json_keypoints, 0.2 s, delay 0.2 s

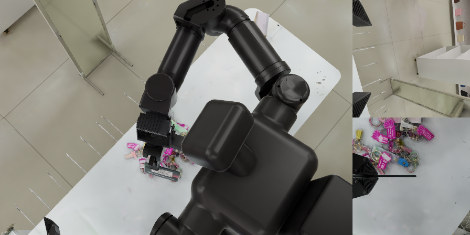R 206 85 125, -12 27 -96, -31 90 29, 3. L 374 444 234, 74 -29 -61, -36 -93 1, 103. Camera 44 194 1316, 16 -23 -96, -81 -59 0
{"right": {"points": [220.9, 53.3, 239.9, 209.5, 75.0, 121.9, 202.3, 95.8, 128.7]}, "left": {"points": [285.9, 479.6, 307.3, 352.4, 387.0, 235.2, 396.5, 501.8, 233.4]}}

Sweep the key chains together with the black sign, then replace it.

{"right": {"points": [297.8, 85.2, 247.2, 296.5, 95.0, 127.2, 301.2, 114.2, 130.4]}}
